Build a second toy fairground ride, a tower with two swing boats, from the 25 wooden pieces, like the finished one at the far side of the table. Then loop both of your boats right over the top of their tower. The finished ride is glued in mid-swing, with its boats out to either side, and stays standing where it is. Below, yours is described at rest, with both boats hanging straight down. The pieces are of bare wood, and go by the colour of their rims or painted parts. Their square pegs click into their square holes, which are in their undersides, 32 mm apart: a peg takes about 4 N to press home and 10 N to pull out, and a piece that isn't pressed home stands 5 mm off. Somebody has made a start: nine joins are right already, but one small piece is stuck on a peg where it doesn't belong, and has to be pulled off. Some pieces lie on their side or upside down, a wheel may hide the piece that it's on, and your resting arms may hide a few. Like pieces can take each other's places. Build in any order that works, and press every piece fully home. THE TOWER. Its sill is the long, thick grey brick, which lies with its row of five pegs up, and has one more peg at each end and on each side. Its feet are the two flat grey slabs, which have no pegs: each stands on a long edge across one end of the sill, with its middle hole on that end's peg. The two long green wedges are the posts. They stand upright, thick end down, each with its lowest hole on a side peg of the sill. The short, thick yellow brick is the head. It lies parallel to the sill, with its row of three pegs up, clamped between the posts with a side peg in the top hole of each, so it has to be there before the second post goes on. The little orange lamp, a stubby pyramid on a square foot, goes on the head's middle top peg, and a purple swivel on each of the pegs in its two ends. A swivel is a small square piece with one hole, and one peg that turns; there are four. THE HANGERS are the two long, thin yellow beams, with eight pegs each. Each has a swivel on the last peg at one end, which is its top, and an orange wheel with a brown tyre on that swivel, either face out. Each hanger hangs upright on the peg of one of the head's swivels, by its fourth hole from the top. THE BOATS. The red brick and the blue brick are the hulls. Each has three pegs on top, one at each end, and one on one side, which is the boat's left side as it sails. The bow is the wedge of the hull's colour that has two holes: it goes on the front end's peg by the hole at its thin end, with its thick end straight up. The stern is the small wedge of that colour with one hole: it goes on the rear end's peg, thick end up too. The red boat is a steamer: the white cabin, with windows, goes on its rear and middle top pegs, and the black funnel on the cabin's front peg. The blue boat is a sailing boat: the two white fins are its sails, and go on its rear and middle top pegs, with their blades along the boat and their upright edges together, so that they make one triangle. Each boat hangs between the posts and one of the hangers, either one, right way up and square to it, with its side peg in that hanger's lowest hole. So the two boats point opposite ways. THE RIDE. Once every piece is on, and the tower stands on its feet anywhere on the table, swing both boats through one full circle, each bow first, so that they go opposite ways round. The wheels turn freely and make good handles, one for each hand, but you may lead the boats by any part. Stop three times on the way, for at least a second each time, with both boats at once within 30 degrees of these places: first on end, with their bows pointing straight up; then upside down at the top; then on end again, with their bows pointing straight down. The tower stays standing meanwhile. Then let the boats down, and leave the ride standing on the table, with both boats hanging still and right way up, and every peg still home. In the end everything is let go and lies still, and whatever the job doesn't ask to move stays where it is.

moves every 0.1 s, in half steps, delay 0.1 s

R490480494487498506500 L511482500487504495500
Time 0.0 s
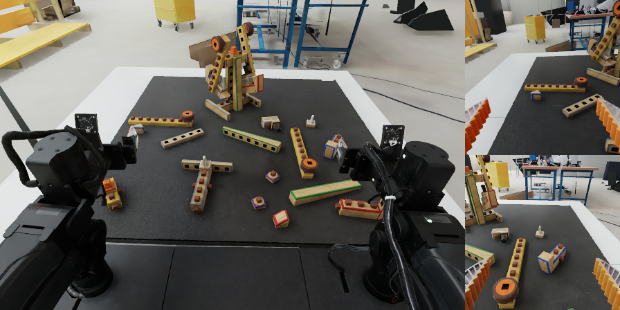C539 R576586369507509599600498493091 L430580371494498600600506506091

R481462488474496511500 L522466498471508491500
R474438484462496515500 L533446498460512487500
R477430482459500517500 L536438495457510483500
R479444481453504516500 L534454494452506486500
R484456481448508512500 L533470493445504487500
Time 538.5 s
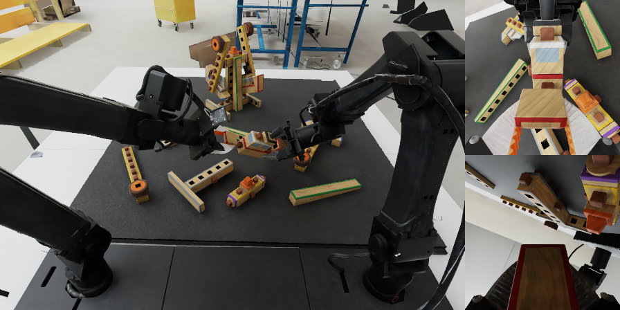C539 R522608387410543497520537410031 L498590375578550539518541411031

R501490513506500500490
R502490511506500500490
R502492511506500500490
R501492513506500500490
R501490513506500500490
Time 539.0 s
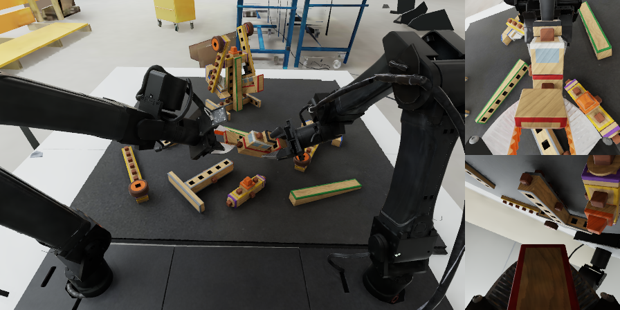C539 R522608387410543497520538410031 L498589375578550539518542411031

R502490511506500500490
R502492511506500500490
R501490513506500500490
R501490513506500500490
R502490511506500500490
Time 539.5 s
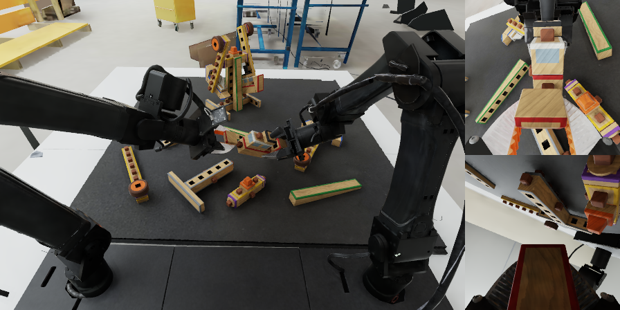C539 R522608387410543497520538410031 L498589375578550539518542411031

R502492511506500500490
R502492511506500500490
R502492511506500500490
R502492511506500500490
R502492511506500500490
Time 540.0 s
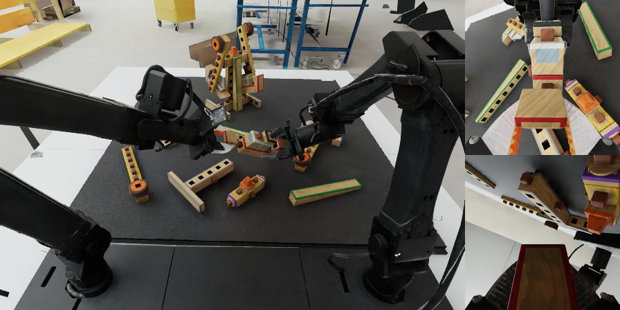C539 R522607387410543498520538410031 L498589375578550539518542411031

R502492511506500500490
R502494507
R500498504
hold
hold
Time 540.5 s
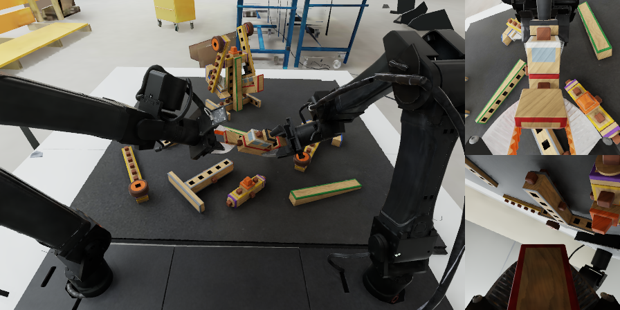C539 R522607388410543498520540410031 L498589375578549539518542411031

L503504503
L507506505498500499490
L510508506
L512514507496502499490
L516520508
L517520506494502500490
L514514503494502498490
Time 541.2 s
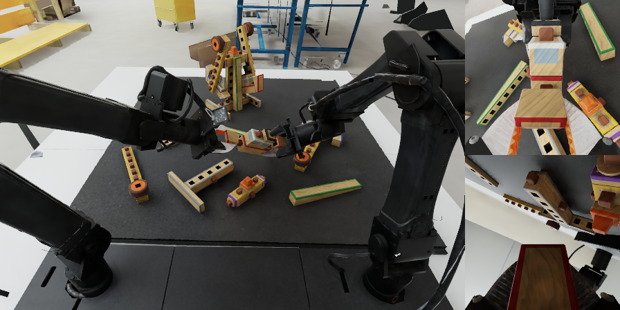C539 R522606389409542498521540411031 L499590377578549539518542411031

L513508501
L511506500
L510510497494502500490
L510510497494502500490
L510512497494502500490
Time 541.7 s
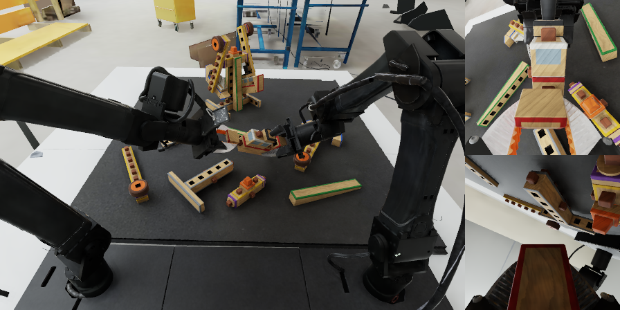C539 R522606389409542498521540411031 L500590377578548540519543412031

L510512497494502500490
L510512497494502500490
L510512497494502500490
L510512497494502500490
L508510497494502500490
L508506497
L508506497
L508506497
L508506497
L508506497
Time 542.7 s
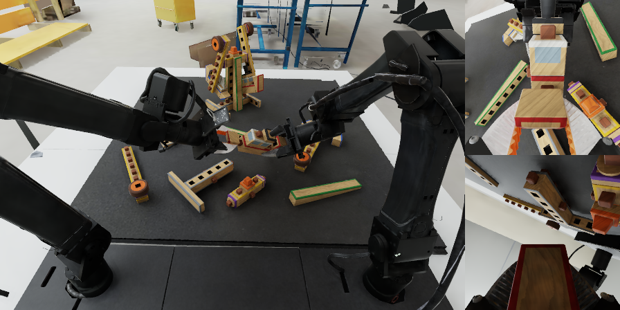C539 R522606389409542498521540411031 L500591377578549539519542411031

L508504497
L505500498
L504496500
L504496501
L502496501
L502496501
L502496501
L502496501
L502496501
L502496501
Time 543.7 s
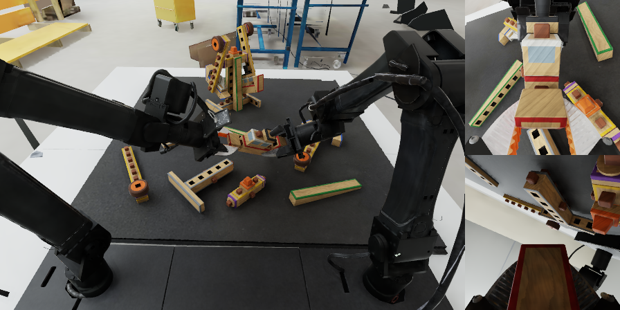C539 R522606389409542498521540411031 L500592377578549538518540410031

L502496501
L501496503
L501496503
L501496503
L501496503
